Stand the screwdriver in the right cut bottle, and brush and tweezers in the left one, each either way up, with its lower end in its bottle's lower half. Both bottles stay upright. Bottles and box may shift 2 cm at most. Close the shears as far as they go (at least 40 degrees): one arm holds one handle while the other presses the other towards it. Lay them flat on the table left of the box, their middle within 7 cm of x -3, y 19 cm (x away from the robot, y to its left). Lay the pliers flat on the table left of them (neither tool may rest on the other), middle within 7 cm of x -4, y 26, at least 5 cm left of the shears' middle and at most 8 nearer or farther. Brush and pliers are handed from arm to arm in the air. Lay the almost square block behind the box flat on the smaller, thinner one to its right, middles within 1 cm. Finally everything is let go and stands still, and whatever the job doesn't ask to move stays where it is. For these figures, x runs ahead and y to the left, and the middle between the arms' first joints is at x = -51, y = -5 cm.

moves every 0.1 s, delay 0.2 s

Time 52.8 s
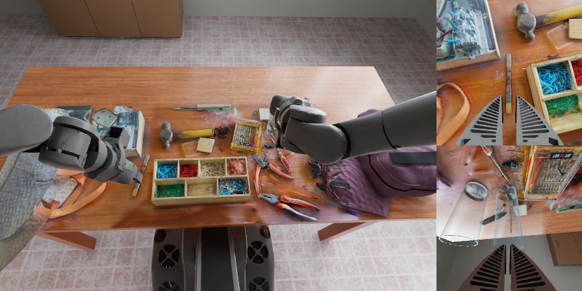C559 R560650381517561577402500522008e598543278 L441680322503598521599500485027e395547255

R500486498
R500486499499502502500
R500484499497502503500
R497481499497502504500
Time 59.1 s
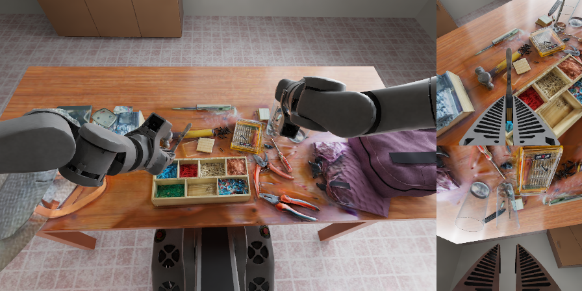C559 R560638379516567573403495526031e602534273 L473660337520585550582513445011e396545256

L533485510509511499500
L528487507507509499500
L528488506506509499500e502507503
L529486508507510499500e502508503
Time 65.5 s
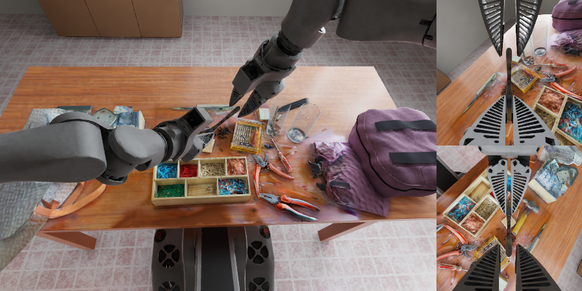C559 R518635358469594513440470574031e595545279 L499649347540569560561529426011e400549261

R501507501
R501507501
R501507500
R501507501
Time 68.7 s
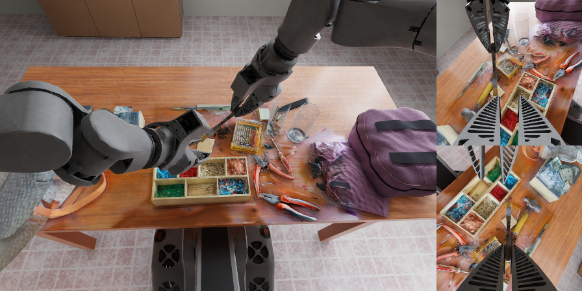C559 R518639358470595513439471574012e594547280 L495641324534584542553520418048e398537257

L498497468489504508500
L499496478492503506500
L499496480493503506500
L499498474491503506500
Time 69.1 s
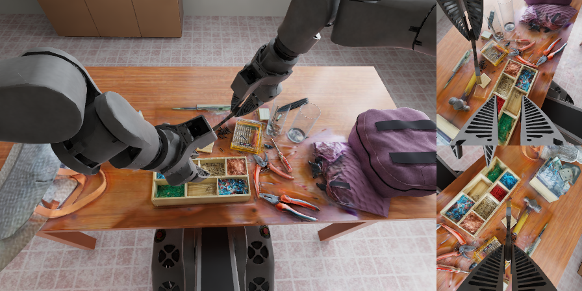C559 R518639358470595513439471574012e594547280 L494641315528591530548514413049e403531261

L498498475491503506500
L498499486495502504500
L499499488496502504500e513484502
L498500485495502504500e515481502
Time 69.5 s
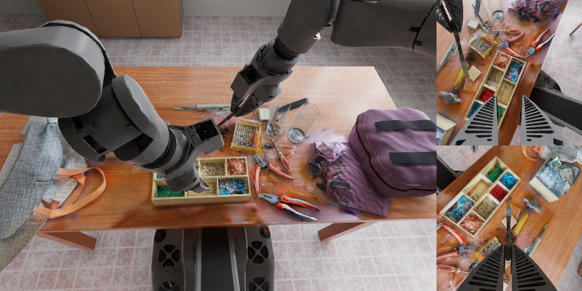C559 R518639358470595513439471574012e594547280 L494640307523595519544508411049e409526263

L501496489496502502500
L502496491496501502500
L500499490496500502500e511487500
L499500491497501502500e511485499
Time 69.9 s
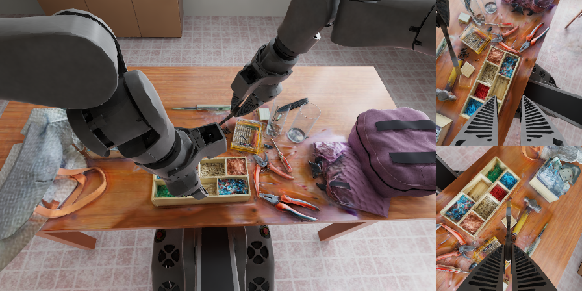C559 R518639358470595513439471574012e594547280 L494640302519597513542504409049e413521264

L502496495
L502497496499500501500
L501499494498500501500
L500499495498501501500
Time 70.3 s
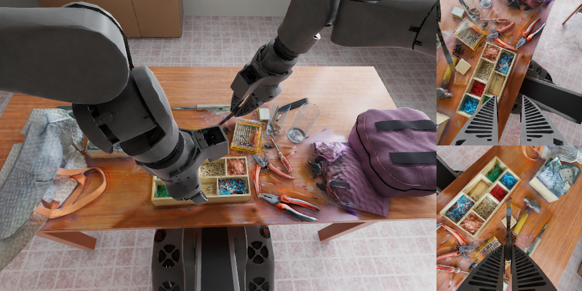C559 R518639358470595513439471574012e594547280 L494640299517598509541501409049e416518264

L499500495e510487497
L500499498e509487497
L503496503
L502498500
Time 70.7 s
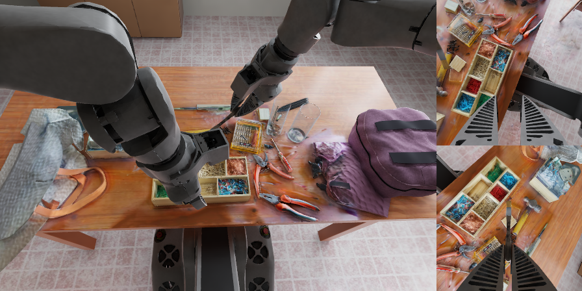C559 R518639358470595513439471574012e594547280 L493640297516598507541500409049e418516264

hold
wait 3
R505499504503499497490e501495499
R520495513509494489490e499482498
R542487526517489479490e497465495
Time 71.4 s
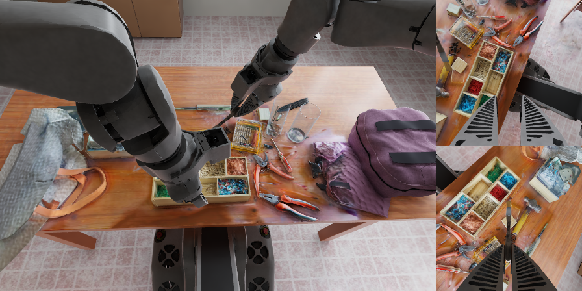C559 R518638359470594514439470573012e594544279 L494639297516598508541500409049e419514264

R557469539523484471490e495450491
R566449546526482467490e493441486
R569434546525482467490e493439480
R565427540522484469490e494443476
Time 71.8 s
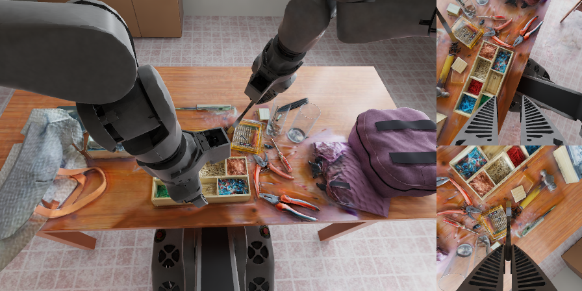C559 R540631373500592539417479551012e593530276 L494639297516598508541500409049e419514264

R553433529517487475490e495453477
R533453517511492484490e497470483
R514477507505497493490e498487492
R505493502
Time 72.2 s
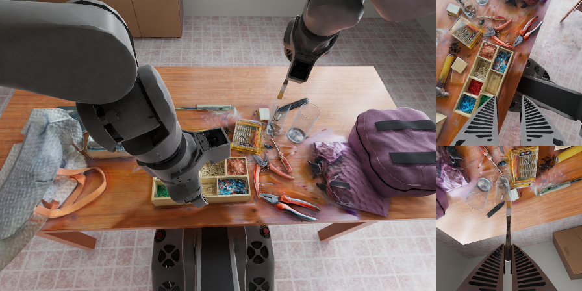C559 R561608386519576562405499531012e592513269 L494639297516598507541500409049e419514264

R505499501
R505500500
R505500500
R505500500
R503500500
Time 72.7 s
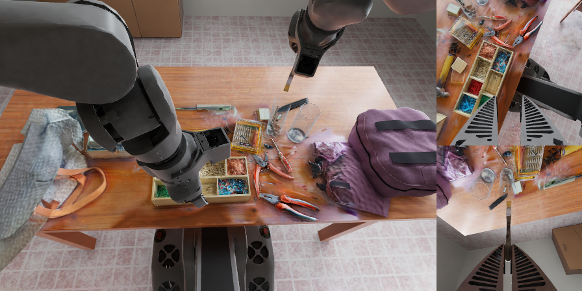C559 R561606386520575563405499530012e591511268 L494639297516598507541500409049e419514264

R502500500
hold
hold
hold
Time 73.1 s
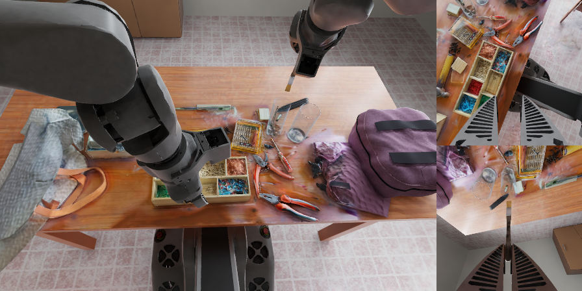C559 R562606386520575563405500531012e592511268 L494639297516598507541500409049e419514264

R501506500
R501512500
R500517499
R499519499
R499519499
R500520498
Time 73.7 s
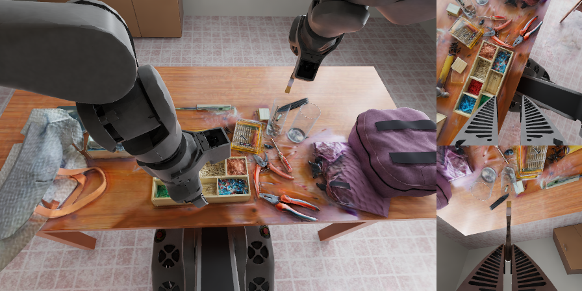C559 R562610387520574564405500531012e592512269 L494639297516598507541500409049e419514264

R500520498
R500518498
R499518498
R499519498
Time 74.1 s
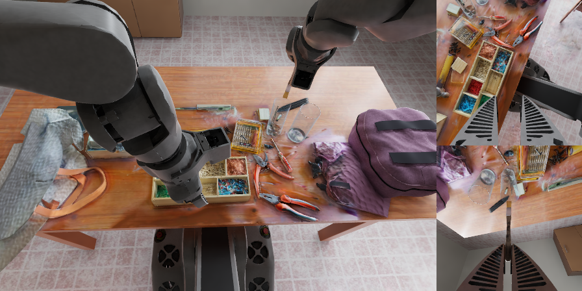C559 R562616387520574564405500531012e591515270 L494639297516598507541500409049e419514264

R499520498
R499520497
R499519497
R499519497
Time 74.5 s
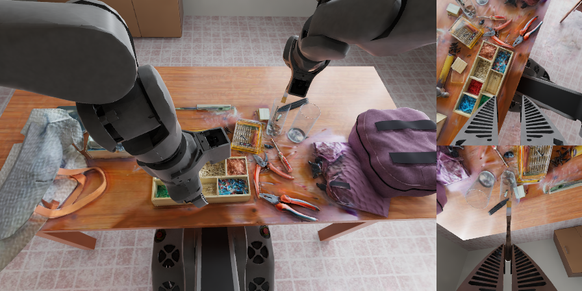C559 R562621387520574564405500531012e591517272 L494639297516598507541500409049e419514264

R499520497
R499518497
R499518497
R499519498
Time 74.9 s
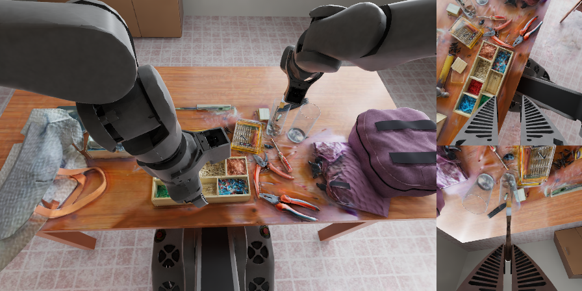C559 R562627386520574564405500531012e591520274 L494639297516598507541500409049e419514264

R499520497
R499519497
R499519497
R499520497
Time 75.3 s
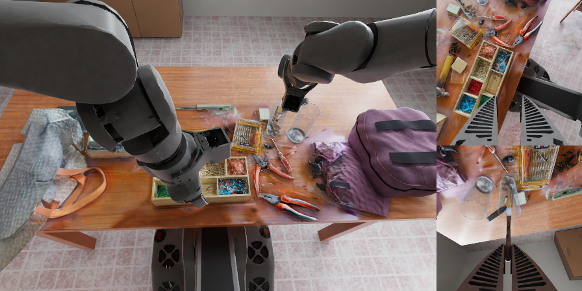C559 R562633386520574564405500531012e590523275 L494639297516598507541500409049e419514264

R499520497
R499518497
R499517497
R499515498e503512503
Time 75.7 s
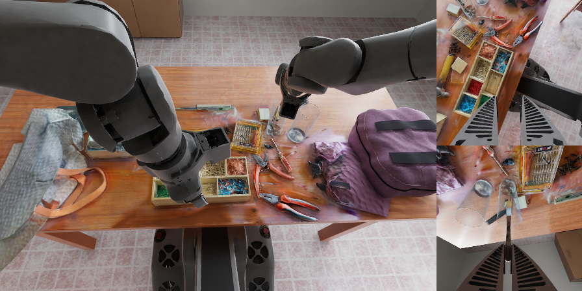C559 R562639385520574564405500531012e590526277 L494639297516598507541500409049e419514264

R500514498e503512503
R498513498
R498511498
R497510499
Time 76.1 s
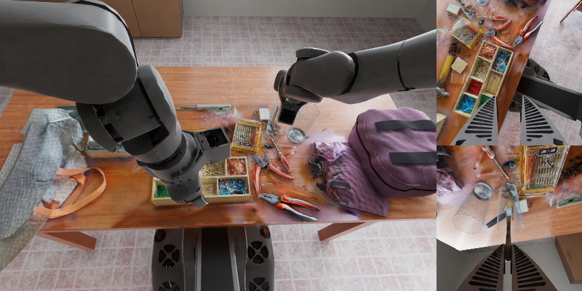C559 R562644385521574564405500531012e590529278 L494639297516598507541500409049e419514264

R497509499
R497508499
R497508499
R497508499
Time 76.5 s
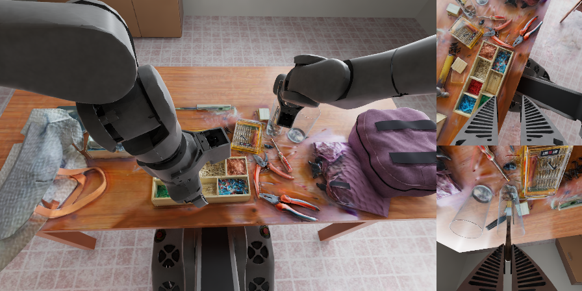C559 R562646385521574564405500531012e590531278 L494639297516598507541500409049e419514264

R497507499
R497506499
R498506499
R498507499
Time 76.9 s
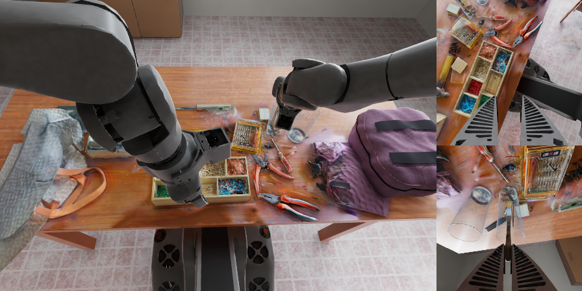C559 R562648384521574564405500531012e590532279 L494639297516598507541500409049e419514264

R498507499
R498507499
R498507499
R498507499
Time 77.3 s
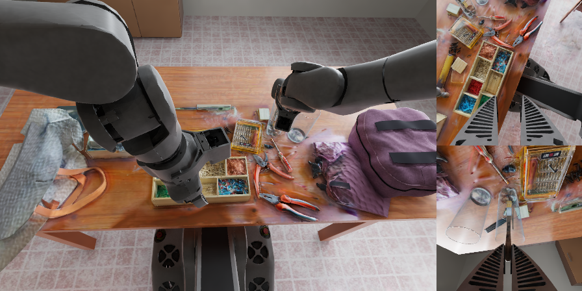C559 R562650384521574564405500531012e589533279 L494639297516598507541500409049e419514264

R499507499
R499507499
R499505499499500501514
R499504499499500500506
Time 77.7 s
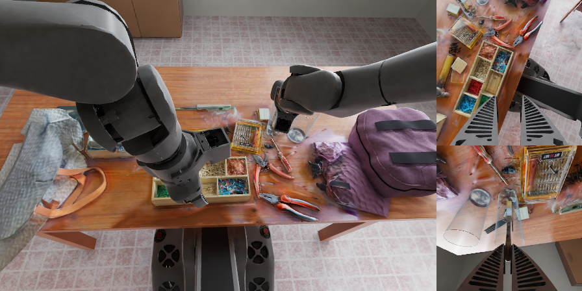C559 R562651384520574564405500531012e589534280 L494639297516598507541500409049e419514264

R499504498499500500505
R499504497
R499504497
R499504497
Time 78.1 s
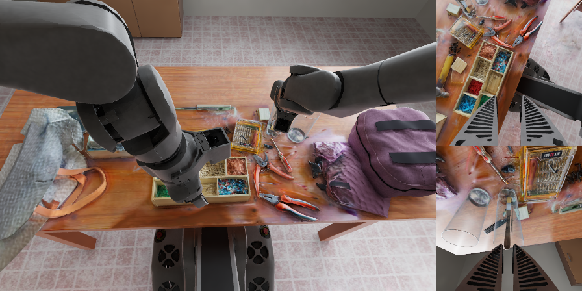C559 R562651385520574564405500531019e589534280 L494639297516598507541500409049e419514264

R499503498
R499502499
hold
hold
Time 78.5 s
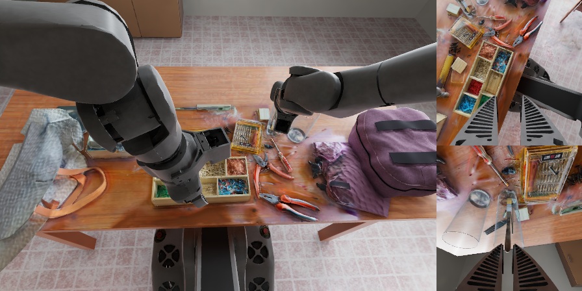C559 R562652384520575563405500531018e589535280 L494639297516598507541500409049e419514264

hold
R498494497
R498489495
R498483496
R498481497
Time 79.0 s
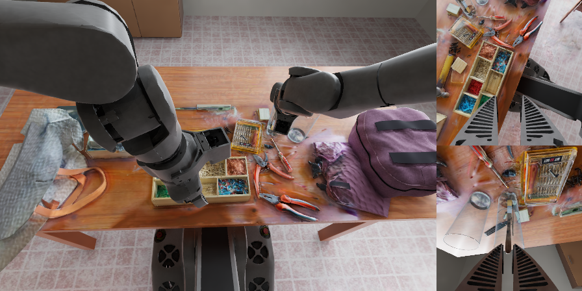C559 R561651382520575563405500531018e589533279 L494639297516598507541500409049e419514264

R497481497
R497481497
R498484498
R499485496500503503500
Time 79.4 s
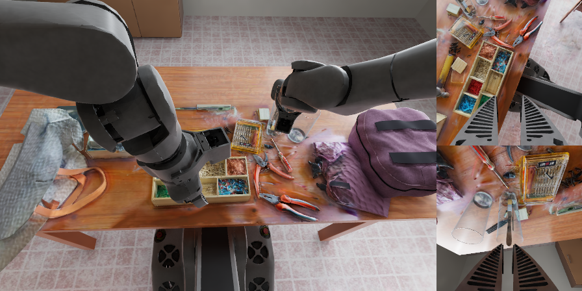C559 R561646380520575563405500531018e591529278 L494639297516598507541500409049e419514264

R499484494499506505500
R499483494499506505500
R499485494499505504500
R500486492497507506500
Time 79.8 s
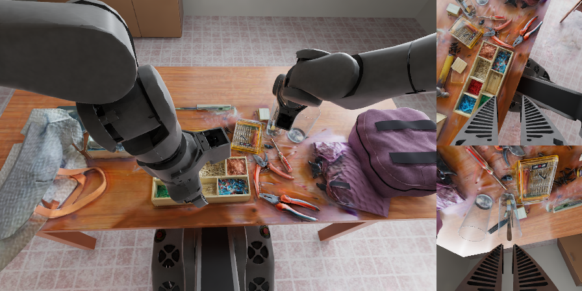C559 R560641377520577560407496537018e592526276 L494639297516598507541500409049e419514264

R500486492497509508500
R501486495498508506500
R502488495498507505500
R501489495498507506500
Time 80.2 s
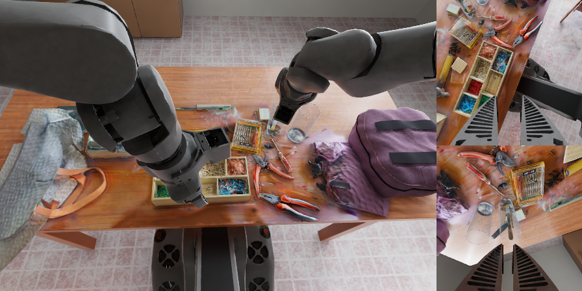C559 R560637373520582554412491547018e595525274 L494639297516598507541500409049e419514264

R501489496498506506540
R501490497499505504540
R501492500500503502530
R500495502501501501511
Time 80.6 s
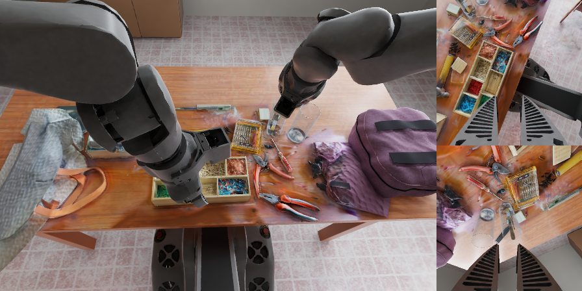C559 R560635371518585549417487554054e597524273 L494639297516598507541500409049e419514264

R501496502501500500505
R500496502
R500496503
R501496503
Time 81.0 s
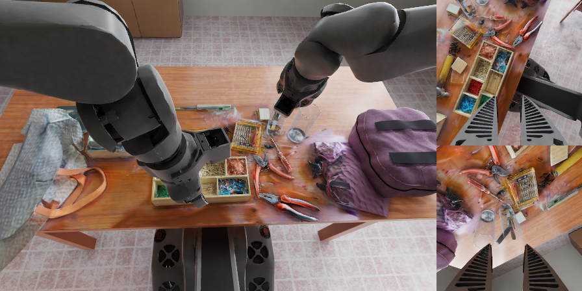C559 R560634370518586548418486555064e597524272 L494639297516598507541500409049e419514264

R501497502
R501498502
hold
hold
hold
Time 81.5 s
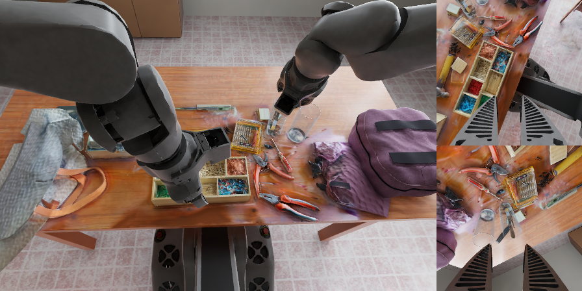C559 R560633371518585549417486555064e598524272 L494639297516598507541500409049e419514264

R504503498499502502500e503501499
R515511490497507505500e512504494
R530523476494514510500e524509488
R541535463492520515500e535514480
R544543451490525520500e542520473
R539547442488529523500e545525466
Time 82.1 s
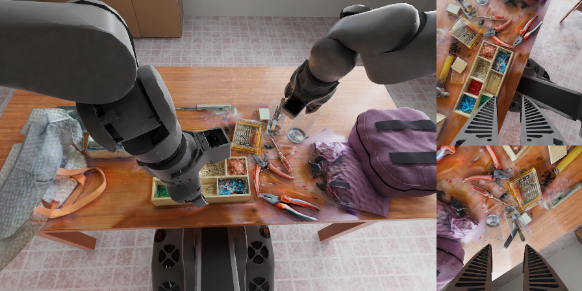C559 R570641363514591540430481569064e606527267 L494639297516598507541500409049e419514264

R530550435488531526500e544530460
R517552429487533527500e542534455
R503548428487533528500e536538452
R490543431487533528500e530539450
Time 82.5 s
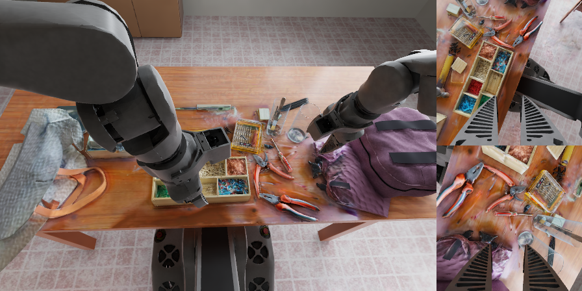C559 R583660339494598520473479594064e622538254 L494639297516598507541500409049e419514264

R480536437488531526500e522538451
R474527448489527523500e515535456
R472519458491522520500e509530462
R476513469493516515500e505523471
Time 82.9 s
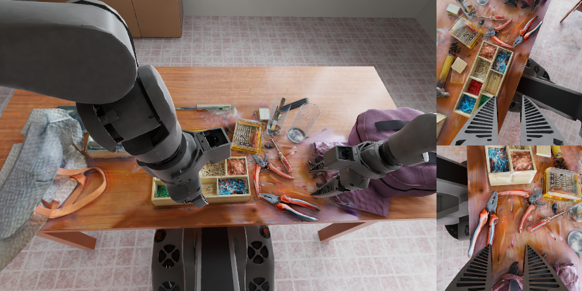C559 R577675314466594511520496598064e632551237 L494639297516598507541500409049e419514264

R483507482495510509500e502514482
R492503492498505504500e501506492
R497502496
R498500498
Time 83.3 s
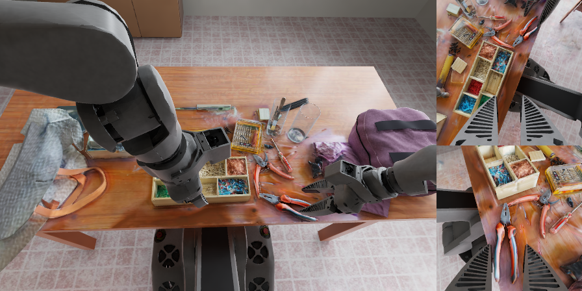C559 R571678306456589511535506593064e635558228 L494639297516598507541500409049e419514264

R498499499
R498500498
R498500498
R498500499
